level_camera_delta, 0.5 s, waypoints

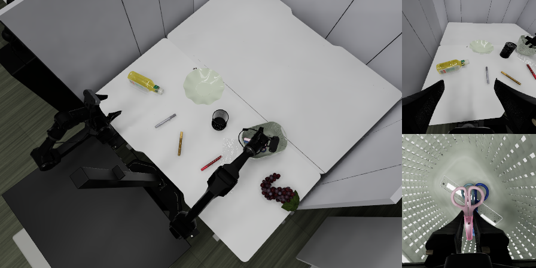R 314 1354 368, 17 97 20, -29 24 -92, 17. L -392 1142 485, 65 53 54, 65 -3 -76, 100. Camera 1392, 1 96 29, 100 -1 0

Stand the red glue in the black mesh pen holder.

R505503501501500498518 L500500500
